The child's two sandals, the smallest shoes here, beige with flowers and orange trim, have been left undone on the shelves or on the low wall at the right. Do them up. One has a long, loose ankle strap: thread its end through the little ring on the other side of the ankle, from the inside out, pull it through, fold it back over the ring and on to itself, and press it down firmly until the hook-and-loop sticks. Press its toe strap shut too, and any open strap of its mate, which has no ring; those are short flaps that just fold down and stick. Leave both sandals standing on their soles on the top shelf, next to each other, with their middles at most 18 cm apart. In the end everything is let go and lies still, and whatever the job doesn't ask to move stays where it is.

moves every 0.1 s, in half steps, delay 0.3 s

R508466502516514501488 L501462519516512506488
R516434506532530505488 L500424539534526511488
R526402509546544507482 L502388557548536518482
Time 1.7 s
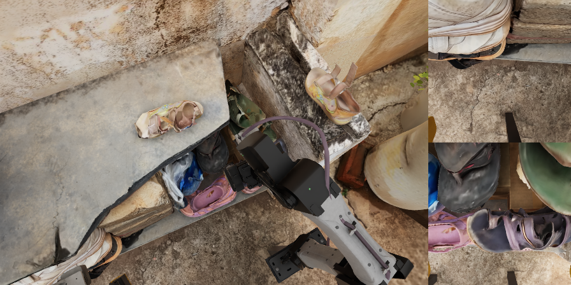C570 R521668302478587545589499546094 L433669228479588543589499546094

R538380513556554510487 L509374566556544522488
R547372516559558513482 L517378578559550523483
R551370521562562513487 L522384582560552520488
R552372523562564513482 L530396591557554509486
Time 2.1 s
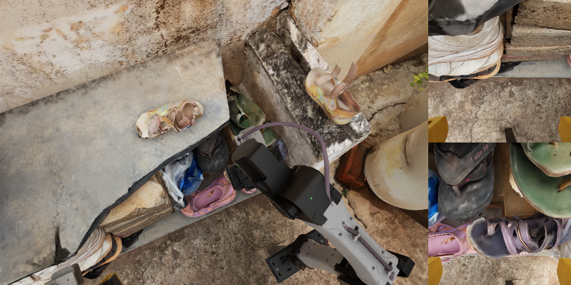C570 R520662302482581556593494538074 L432660233479579557592497538074

R547376523564564512487 L537404596556556503491
R545376523569560516482 L543416606554558497487
R543370521575554521487 L556424610553560496490
R542400515557540517494 L562432608549560491487
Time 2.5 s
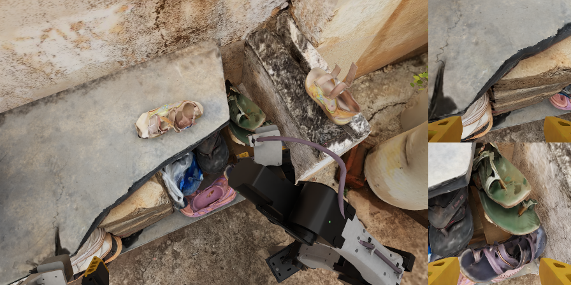C570 R525645302496563578599491513050 L431644246487557581599499516054

R537432508540528512500 L561450606542560483491
R525458505523518506500 L545476569523542480500
R516472501515510504500 L533500531505526479500
R510478500511508505500 L525500505501512487500
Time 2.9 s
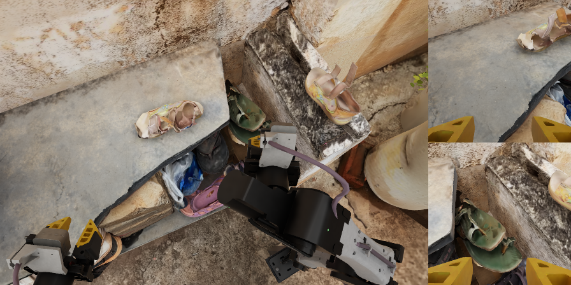C570 R528631305510539591599496490035 L435630265511529595599507487037

R509480499509506503500 L522492500503510493500
R507484500507504503500 L517496500502508496500
R506490498 L516494499503506498500
R503496501 L512496499
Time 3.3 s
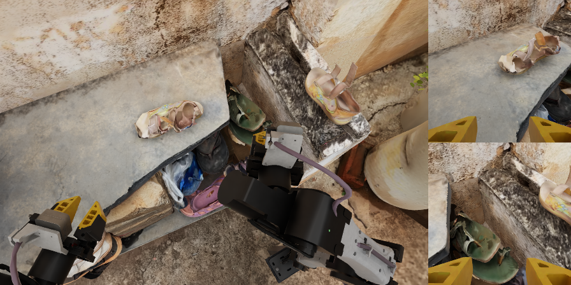C570 R530628305514534593599499486035 L438629272524523594597500476035

L509496499
L507494495
L505494497
L502496496
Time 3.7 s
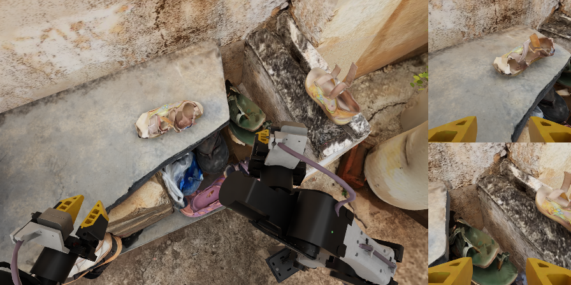C570 R531626305515532594599500484035 L439629272526522594596498473035

hold
hold
hold
hold
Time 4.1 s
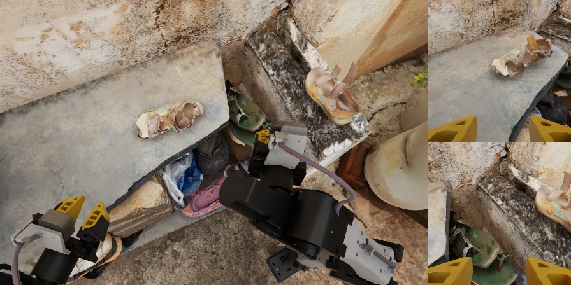C570 R531626305515532594599500484035 L440629272527521594596499473035

R469508504500492500500
R441514509500484500500
R417524510497478495500
R412532509494474487495
R407534510493472486495
R406538511492472484500
